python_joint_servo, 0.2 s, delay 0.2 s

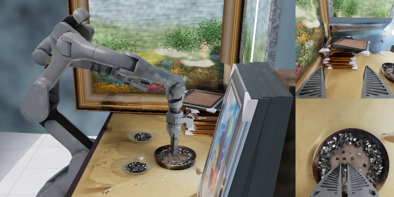R joints 33 -23 -116 -58 135 -57 -31, 524 -149 29, 0 0 -100, 28 -96 0, 14. L joints 126 -16 -6 -163 4 18 -19, 339 255 261, 93 -1 -37, -1 -100 1, 119. Camera 548 -1768 924, -9 93 -34, 99 10 0
right.servo_j([0.573, -0.396, -2.022, -1.021, 2.358, -0.995, -0.534])
right.gripper.move(0.014)
left.servo_j([2.195, -0.279, -0.113, -2.842, 0.068, 0.309, -0.324])
left.gripper.move(0.119)

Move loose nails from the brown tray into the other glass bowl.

right.servo_j([0.644, -0.447, -2.013, -1.110, 2.446, -1.017, -0.625])
right.gripper.move(0.011)
